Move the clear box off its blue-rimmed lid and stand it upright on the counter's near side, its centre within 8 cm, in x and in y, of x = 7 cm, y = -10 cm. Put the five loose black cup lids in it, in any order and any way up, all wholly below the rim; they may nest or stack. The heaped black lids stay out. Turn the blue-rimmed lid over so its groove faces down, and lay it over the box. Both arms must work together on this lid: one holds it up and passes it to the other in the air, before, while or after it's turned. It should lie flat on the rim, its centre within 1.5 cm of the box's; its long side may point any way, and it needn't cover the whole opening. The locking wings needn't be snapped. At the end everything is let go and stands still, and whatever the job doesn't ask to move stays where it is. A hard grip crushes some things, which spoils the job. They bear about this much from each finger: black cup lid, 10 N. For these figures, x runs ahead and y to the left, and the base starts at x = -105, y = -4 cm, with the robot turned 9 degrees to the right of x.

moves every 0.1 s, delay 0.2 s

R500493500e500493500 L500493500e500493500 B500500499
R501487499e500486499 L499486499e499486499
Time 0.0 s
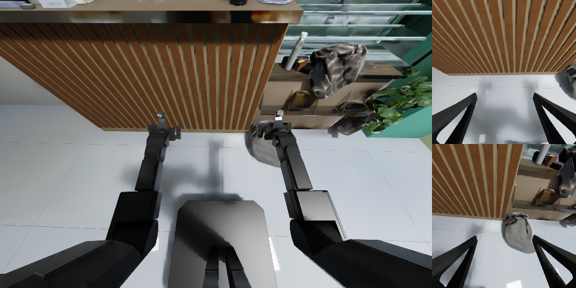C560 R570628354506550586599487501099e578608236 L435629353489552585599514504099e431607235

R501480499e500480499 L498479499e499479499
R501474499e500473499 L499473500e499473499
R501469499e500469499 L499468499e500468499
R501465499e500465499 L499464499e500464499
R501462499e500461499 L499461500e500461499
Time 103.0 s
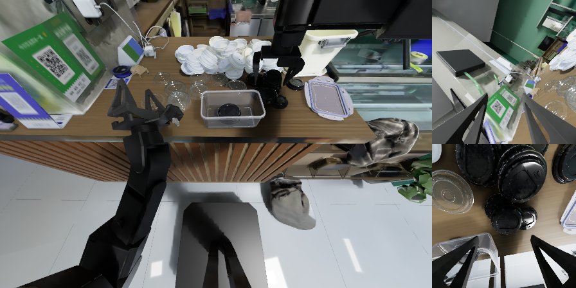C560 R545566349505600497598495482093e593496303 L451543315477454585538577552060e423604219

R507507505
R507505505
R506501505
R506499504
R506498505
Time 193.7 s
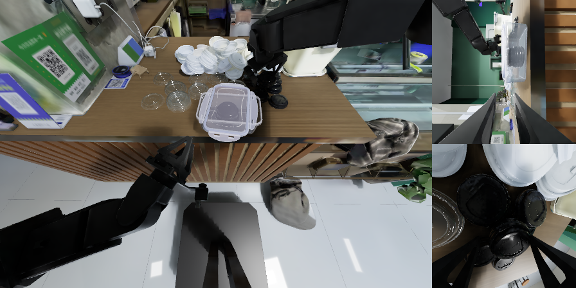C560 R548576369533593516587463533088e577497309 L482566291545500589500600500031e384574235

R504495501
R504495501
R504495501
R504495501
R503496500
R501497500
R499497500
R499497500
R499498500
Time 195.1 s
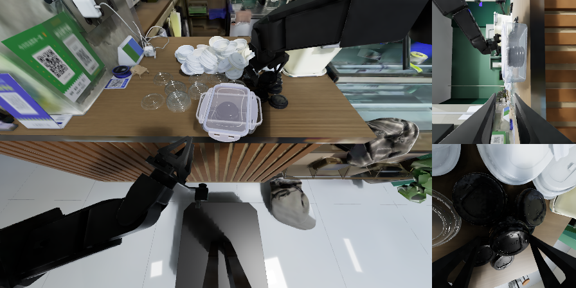C560 R550576369533593515587464532088e578496309 L482566291545500589500600500031e384574235

hold
hold
hold
R500498499502503501500
R500498498504506502500
R500498495505507503500
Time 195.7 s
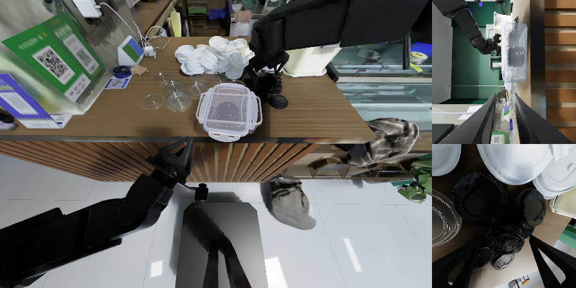C560 R550575369533593515588464531088e578496308 L482566291545500589500600500031e384574235

R500498494506508503500
R500499494507508502500
R499501494506508502500
R498503494506508503500
R500504495506508503500
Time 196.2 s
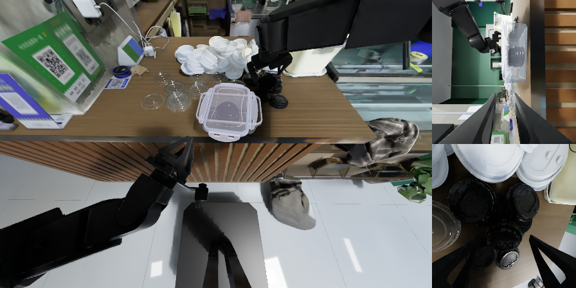C560 R550573368532592522593465512088e580497308 L482566291545500589500600500031e384574235

R501509493505508503500
R501510494505509503500
R500509495505509503500
R500508496505508503500
R500507496502504502500
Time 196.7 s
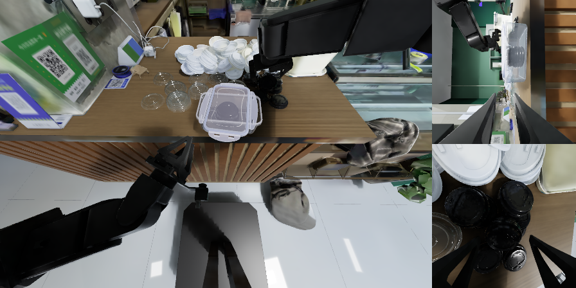C560 R551573367532590529595469491088e583499308 L482566291545500589500600500031e384574235

R500506496
R500504498
R500504499
R500503499
hold
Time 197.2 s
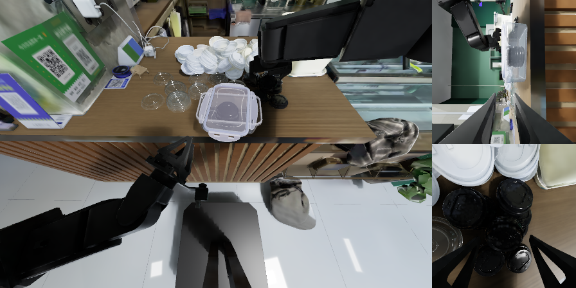C560 R551575366532590530595472485088e584502308 L482566291545500589500600500031e384574235

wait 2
R501501501
R501502501
R502503502501501499500
R503503503
R502503504
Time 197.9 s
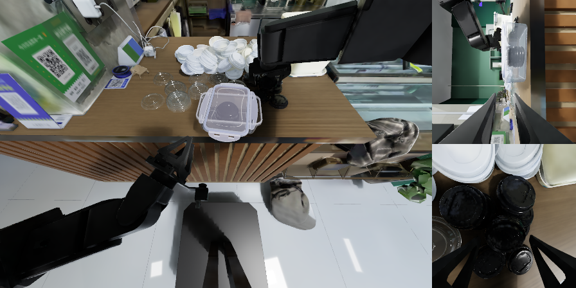C560 R551576366532590530595471485088e584503308 L482566291545500589500600500031e384574235

R502503504
R503501505
R503501505
R503500506
R503501505
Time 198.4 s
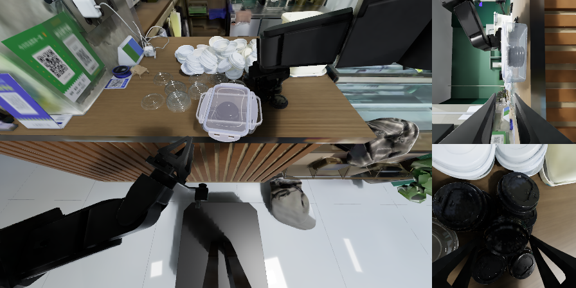C560 R551579366532590530595471485088e584505309 L482566291545500589500600500031e384574235

R503499505
R502498504
R502497505
R502497504
R502497504
R501498503
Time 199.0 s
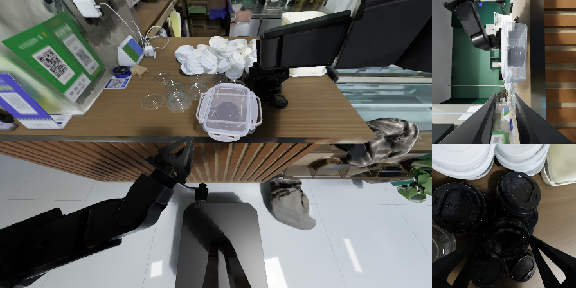C560 R552580367532590530595471485088e584505309 L482566291545500589500600500031e384574235

R500498503
R499498502
hold
hold
hold
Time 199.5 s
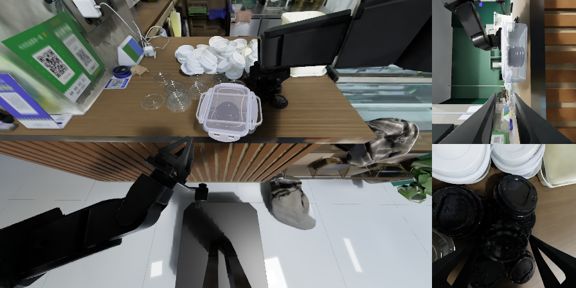C560 R552579367533590530594471484088e584505309 L482566291545500589500600500031e384574235

R499499500500500499490
R499499500500500499490
R498499500500500500494
R498499500
hold
hold
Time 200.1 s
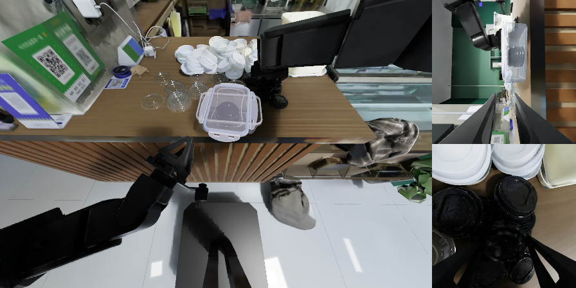C560 R552579368533590530594471484078e583505309 L482566291545500589500600500031e384574235

R499499499500500500494
R499499499500500500494
R500500499
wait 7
R499496499500499502500
R499493499500498504500
R500487499500497508500
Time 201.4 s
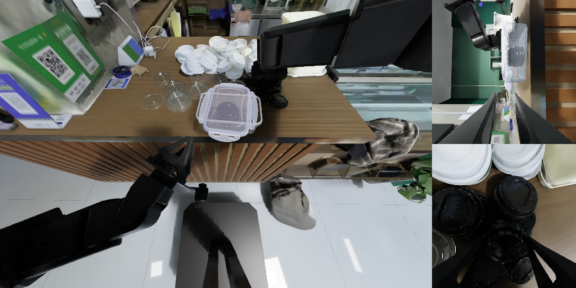C560 R552579368533589530594471484072e584505309 L482566291545500589500600500031e384574235

R505484498500497510500
R513484500501497511500
R515487501501497511500
R518489503500498510500
R517493503500498508500
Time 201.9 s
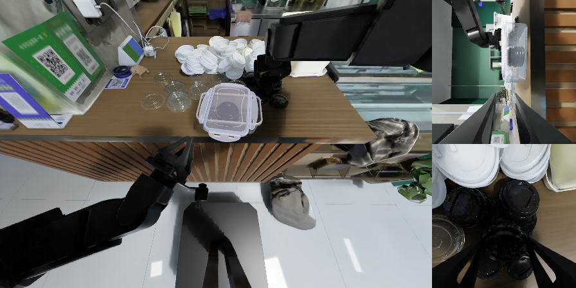C560 R552575368518593532598484491072e592505305 L482566291545500589500600500031e384574235

R513496501500500505500
R512498502500500505500
R510498503500499505500
R513498503500501503500
R512499504500503502500
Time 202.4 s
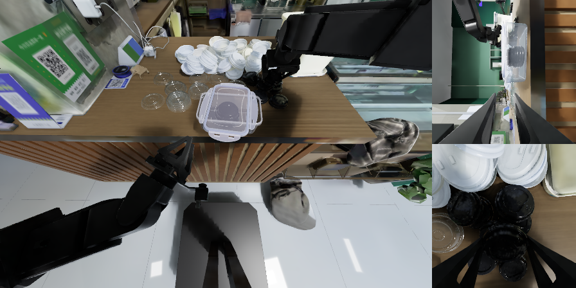C560 R555574369506594533600495497072e600506301 L482566291545500589500600500031e384574235

R509500505
R508502504
R507501503
R507501502
R506502502
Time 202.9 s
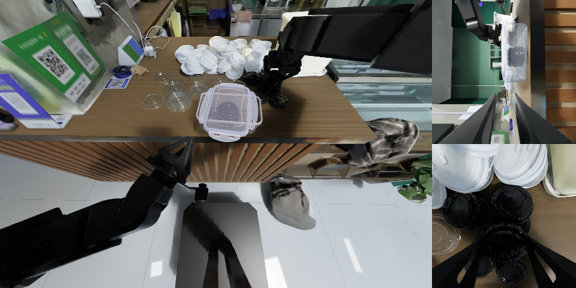C560 R557575370504594533600497497072e602508301 L482566291545500589500600500031e384574235

R506501501
R506500501
R506500501
R506500501
R506500501
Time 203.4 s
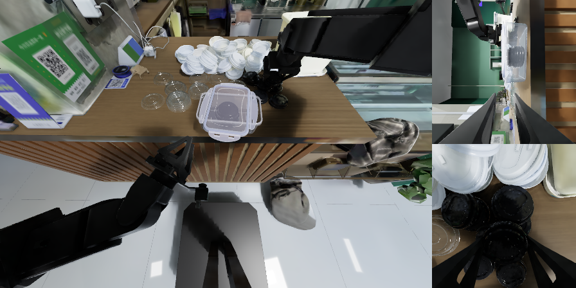C560 R557576370504594533600497497072e602508301 L482566291545500589500600500031e384574235

R506500501
R505499501
R505499500
R504499500
R502499500
hold
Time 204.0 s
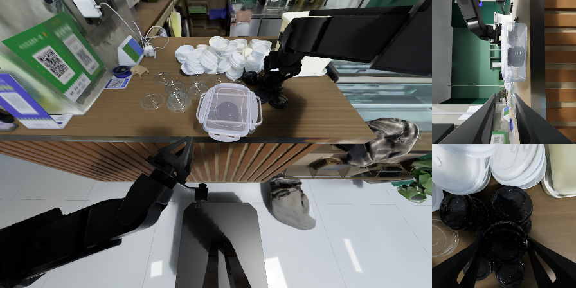C560 R558576370504594533600497496072e602508301 L482566291545500589500600500031e384574235

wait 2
R500496499502500497500
R500492498504501495500
R495488497506499492500
R491486495508498490500
R482489494508497490500
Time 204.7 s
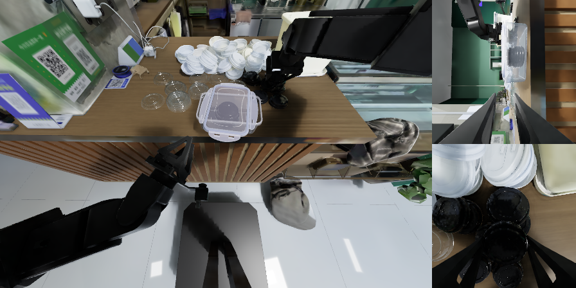C560 R561576370509593535599494490072e602508301 L482566291545500589500600500031e384574235

R472493494508496490500
R468497494507495491500
R472498495506495493500
R478498495505496494500
R483498496503496496500
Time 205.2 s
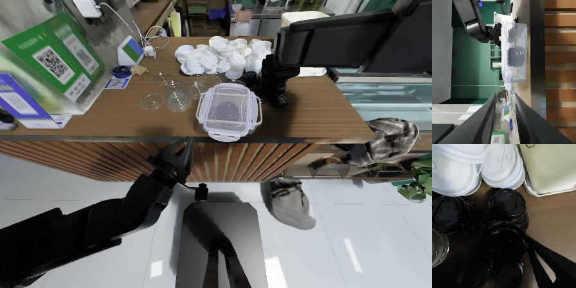C560 R558574369525586544597480485072e597507303 L482566291545500589500600500031e384574235

R482500496502495496500
R482499497503496496500
R479500496504496495500
R478500496504495495500
R481500496502495497500
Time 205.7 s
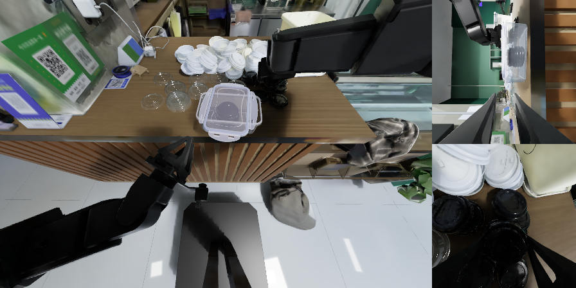C560 R556574368532582548595474482072e592507306 L482566291545500589500600500031e384574235

R486498497501496499500
R489496498501496499500
R489496498501496499500
R488496498501496499500
R488496498501496500500
R490496499501497500500
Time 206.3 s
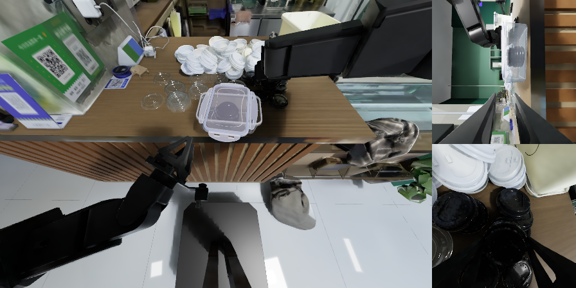C560 R554575367534580550594471482072e589508307 L482566291545500589500600500031e384574235

R494496500
R497497501
R498498500
R499498500
hold
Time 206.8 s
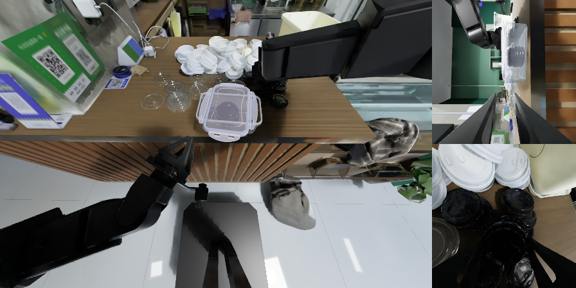C560 R552575367533579551594471485072e588508307 L482566291545500589500600500031e384574235

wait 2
R501498502498500500500
R503499503495501501500
R507498505495503501500
R512497508496505500500
R513499508498504500500
R511500507500503500500
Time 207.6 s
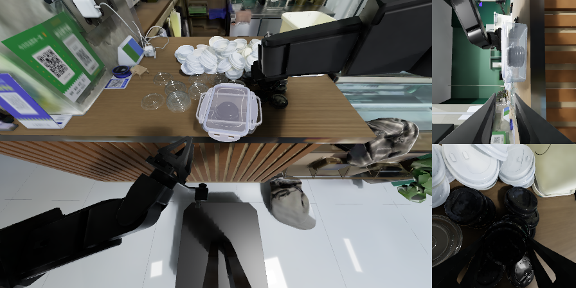C560 R551575367531582548595471487072e588507307 L482566291545500589500600500031e384574235

R509501504499503500500
R509500503499503500500
R509500503500503500500
R508501502500503500500
R508500501499503500500
